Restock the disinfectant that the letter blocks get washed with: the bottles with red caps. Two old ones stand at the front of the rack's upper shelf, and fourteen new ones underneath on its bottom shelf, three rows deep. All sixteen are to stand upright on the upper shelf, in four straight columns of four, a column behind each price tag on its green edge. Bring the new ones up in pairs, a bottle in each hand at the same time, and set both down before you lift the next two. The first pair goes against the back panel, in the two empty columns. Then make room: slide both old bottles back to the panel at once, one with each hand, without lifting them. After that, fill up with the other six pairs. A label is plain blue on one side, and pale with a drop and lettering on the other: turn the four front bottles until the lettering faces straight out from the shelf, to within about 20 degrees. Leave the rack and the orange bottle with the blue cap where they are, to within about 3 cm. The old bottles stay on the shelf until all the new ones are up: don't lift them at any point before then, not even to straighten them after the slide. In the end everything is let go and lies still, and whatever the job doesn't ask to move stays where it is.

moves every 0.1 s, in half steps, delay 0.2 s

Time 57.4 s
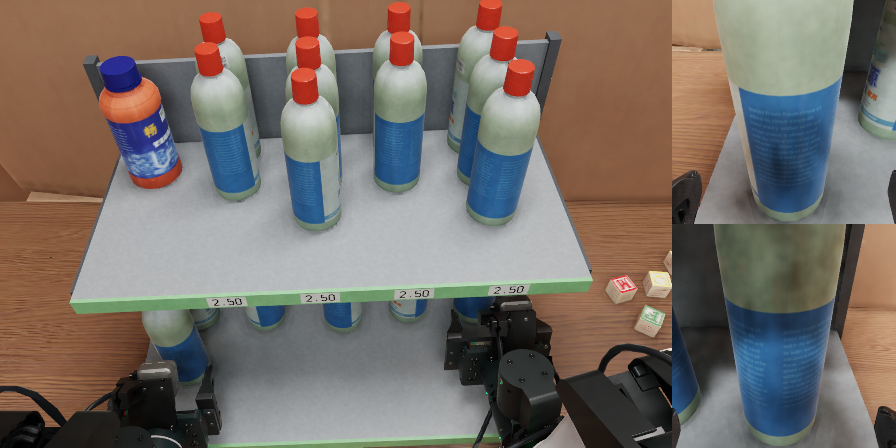C548 R543676363494519598600500506089 L435675340495522597600501505086

R502506506 L498508502
L498504502
hold
hold
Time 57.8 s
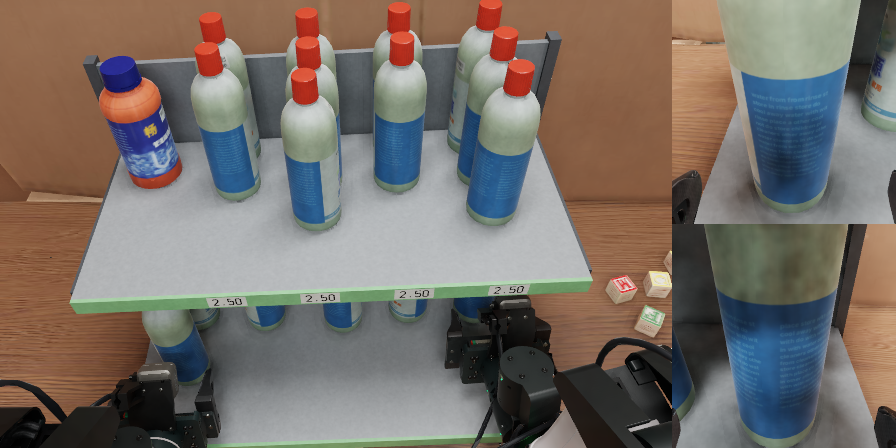C548 R543677364493520598600500507089 L435676340495523597600501505086

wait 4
R499504516 L499506516
R495506532 L498512534
R494508550 L496512550
R495506556 L497506556
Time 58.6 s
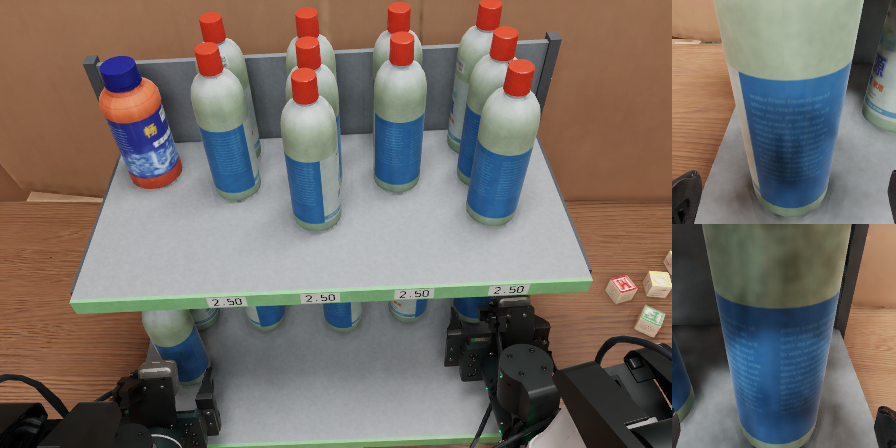C548 R543678367493519598600500507089 L435677343495524597600501505086

R496502550498500500492 L498502550500500500496
R498500542500500500492 L498504542
R499500524 L499502524
R498504510 L498502510
